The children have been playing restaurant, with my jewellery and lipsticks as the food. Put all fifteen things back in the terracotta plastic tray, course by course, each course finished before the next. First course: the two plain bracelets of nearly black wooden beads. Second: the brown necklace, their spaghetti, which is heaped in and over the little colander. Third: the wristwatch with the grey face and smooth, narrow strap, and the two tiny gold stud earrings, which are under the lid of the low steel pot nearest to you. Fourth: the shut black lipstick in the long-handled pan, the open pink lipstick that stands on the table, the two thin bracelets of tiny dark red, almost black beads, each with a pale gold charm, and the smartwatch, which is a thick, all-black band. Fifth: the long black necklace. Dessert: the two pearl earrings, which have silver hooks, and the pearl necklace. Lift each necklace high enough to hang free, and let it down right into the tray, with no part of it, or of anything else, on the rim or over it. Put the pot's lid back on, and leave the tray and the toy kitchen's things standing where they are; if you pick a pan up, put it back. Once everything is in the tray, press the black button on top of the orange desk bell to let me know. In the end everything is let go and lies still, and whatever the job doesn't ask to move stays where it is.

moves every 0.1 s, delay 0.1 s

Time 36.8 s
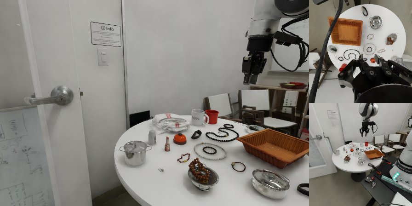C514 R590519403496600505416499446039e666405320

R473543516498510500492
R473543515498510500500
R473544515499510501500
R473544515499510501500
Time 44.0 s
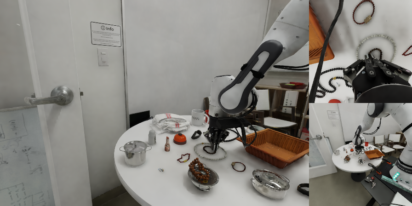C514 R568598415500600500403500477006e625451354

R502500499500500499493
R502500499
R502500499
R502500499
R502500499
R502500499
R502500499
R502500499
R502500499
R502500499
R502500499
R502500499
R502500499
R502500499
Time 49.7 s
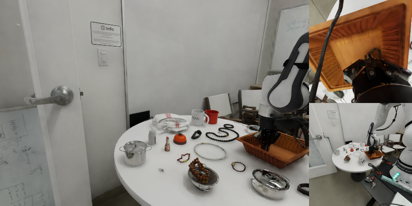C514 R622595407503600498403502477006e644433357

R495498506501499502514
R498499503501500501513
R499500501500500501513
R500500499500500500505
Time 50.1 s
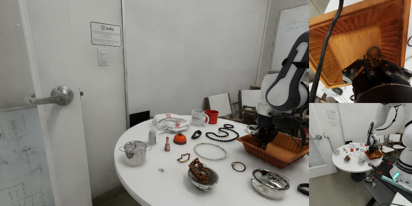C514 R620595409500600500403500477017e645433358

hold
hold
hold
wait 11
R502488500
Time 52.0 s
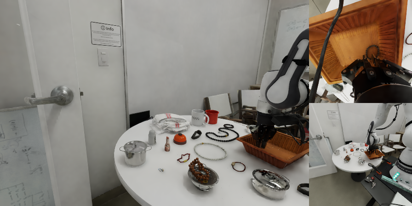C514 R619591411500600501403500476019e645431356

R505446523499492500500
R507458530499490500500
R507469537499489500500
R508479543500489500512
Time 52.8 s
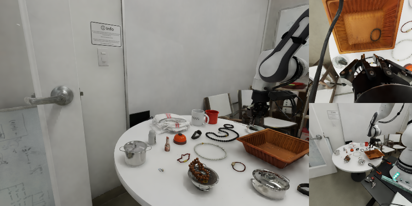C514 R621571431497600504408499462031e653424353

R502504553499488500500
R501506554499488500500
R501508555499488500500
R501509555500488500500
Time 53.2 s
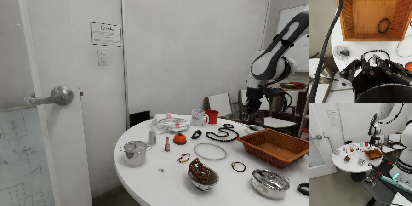C514 R621570445497600505412499452031e653429359

R501510555500488500500
R501512555500488500500
R501513555500488500500
R502515555500488500500
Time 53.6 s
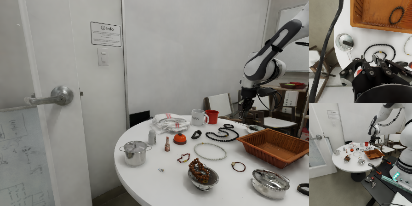C514 R622572460496600506418500443031e654438366

R502516556500488500500
R502518555500489500500
R502519554500490500500
R502516542500492500500
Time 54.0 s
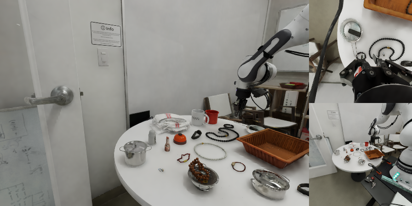C514 R622576473495600507424501435031e655448373

R502516537499495500500
R503516533499497500500
R503514531
R503512528
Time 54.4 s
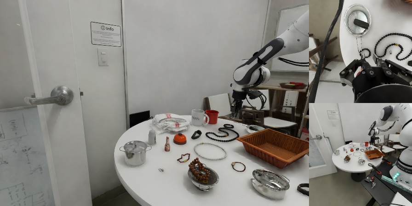C514 R622580482495600507427501432031e655459378

R504512523
R504511519
R504511516
R505510514
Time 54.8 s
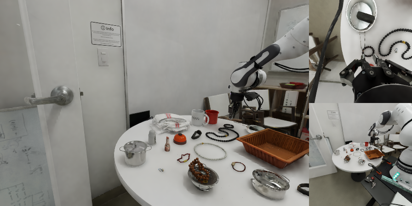C514 R621584487495600507427501432031e655466380

R505509513
R506508512
R506507511
R506504509
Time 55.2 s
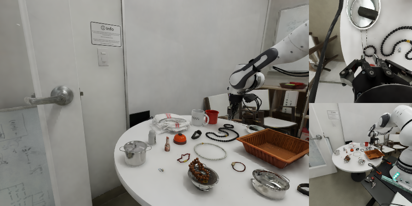C514 R621587489495600507427501432031e655471381

R506502507
R506500506
R506499505
R506499504
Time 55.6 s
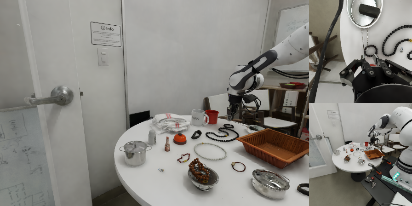C514 R621588490495600507427501432031e655474381

R506499504
R506500504
R504500503
hold
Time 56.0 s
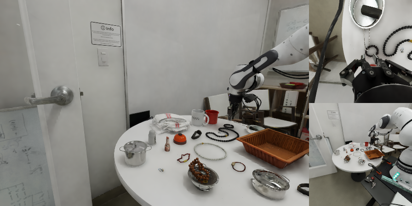C514 R623587491495600506427501431031e656475382

hold
R497501499
R498500499
hold
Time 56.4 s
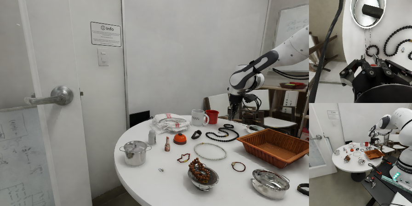C514 R623588491495600506428500431031e657476382

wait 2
R501507499
R502513500
R502518500
R502516501
R502514503
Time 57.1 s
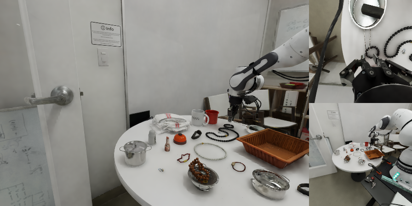C514 R623590491495600505428500431031e657477382

R501511504
R501510505
R501510505
R502511505
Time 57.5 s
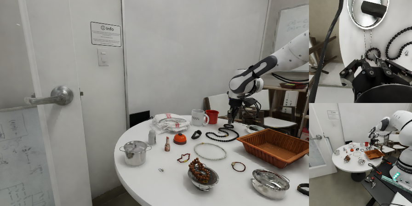C514 R623594490495600505428500431031e657481382

R502511504
R502509504
R502505504
R502502504
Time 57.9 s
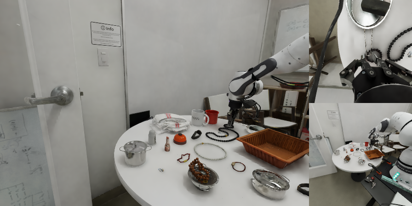C514 R623597490495600505428500431031e657483382

R502501504
R502500504
R502501504
R502501503
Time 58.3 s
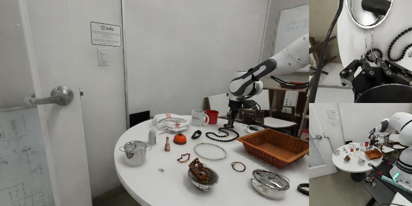C514 R623597491495600505428500431031e657484382

R502501502501500500468
R502501502501500500468
R501500502501500500471
R500500502501500501480
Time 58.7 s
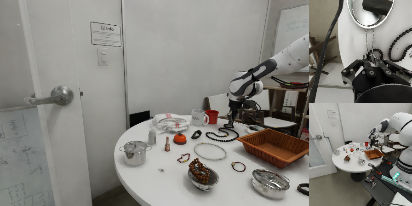C514 R623597491495600505428500431015e657484382

R499500501501500501488
R499500500500500501488
R499500499500500500488
hold
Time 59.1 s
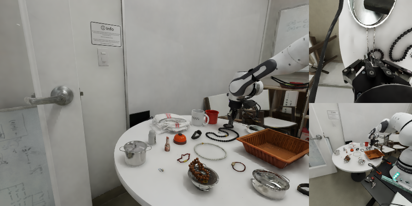C514 R623597492495600506428501431011e657484382

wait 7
R495497498
R491493497
R492493497
R495494497
R498482498
R501470498
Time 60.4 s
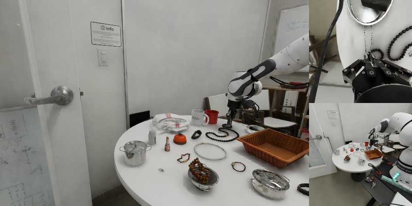C514 R621597491495600507429501430011e656483382

R502453495
R503441489
R504445473497502500490
R506455458497502500490
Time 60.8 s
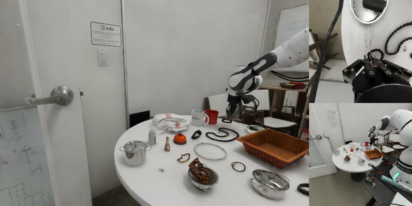C514 R620587493494599509429502430011e656476381

R507468445497502500490
R507478437497502500490
R507482432497502500490
R507483431497502500490
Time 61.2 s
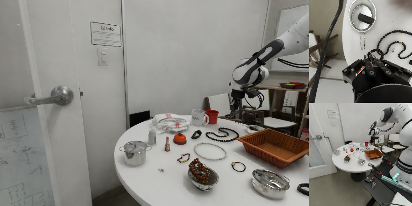C514 R622579484495599508429502429011e657459378

R507483431497503500490
R506483432498503501490
R506483433498503501490
R506484434498503501490
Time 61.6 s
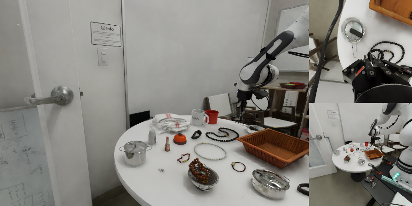C514 R623577468495600507430502429011e657445372

R506485435498503501490
R505486436499503501490
R504487438499503501490
R504488438499503501490
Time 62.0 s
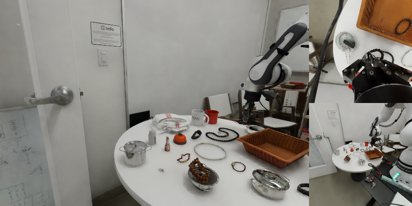C514 R625576453495600506430501429011e658435366

R503489439499503501490
R504489440500503501490
R504490441500503501490
R504491441500504501490
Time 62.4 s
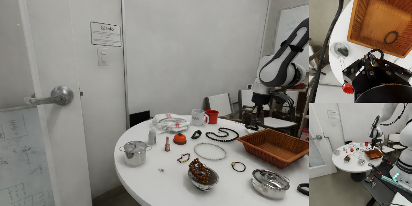C514 R626576439496600506430501429011e658429361

R503492442499504501490
R503493443499503501490
R503494444500503502490
R503495445500503502490
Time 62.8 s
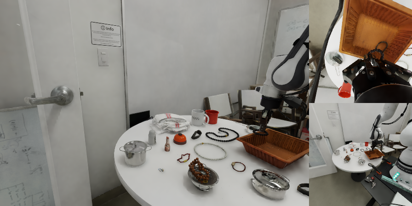C514 R628577422496600506430501429011e658423355

R503498446500503501490
R503501447500503501490
R502509451500503501490
R502515457500503501490
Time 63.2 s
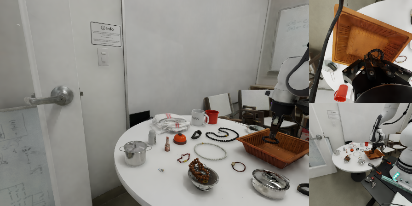C514 R629579408495600506430501429011e658421351

R501512470500503501490
R500517483500504501490
R498520493500504501490
R497523498500503501490
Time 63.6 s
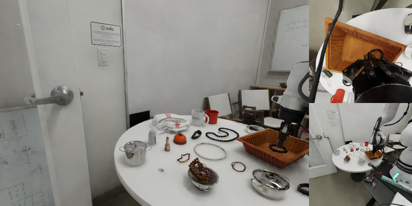C514 R631583399495600506430501429011e657421351

R496523500499503501490
R494517502499503501490
R493514505500503501490
R493512506500503501490
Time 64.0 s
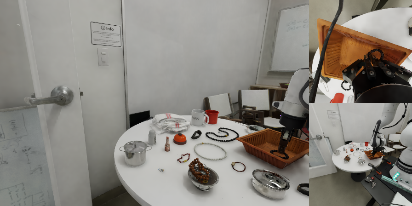C514 R632589397495600506430501429011e655426356

R494512505500503501490
R494512504500503501490
R494512504500503501490
R494512504499503501490
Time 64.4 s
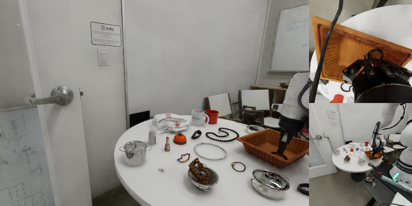C514 R631592397495600506429501429011e654428358

R494510504499503501490
R494507505
R494505505
R494503504
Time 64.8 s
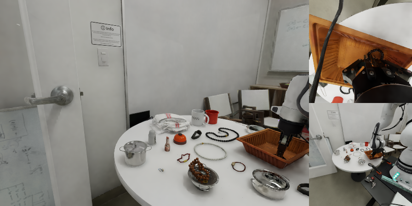C514 R631595397495600506429501429011e653430360

R494502504
R495502504
R495501503
R497501502500502501514
